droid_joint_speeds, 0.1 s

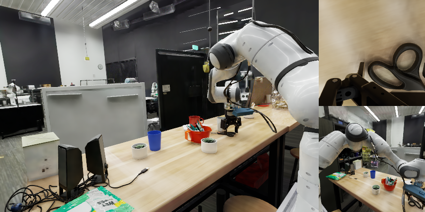R joints -8 43 -42 -102 39 132 -49, 458 -464 8, 0 0 -100, 35 93 0, 88. Camera -23 545 351, 76 -64 -13, -65 -76 -5

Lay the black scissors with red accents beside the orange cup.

[0.01, 0.01, 0.00, -0.02, 0.02, 0.02, -0.02, 0.00]
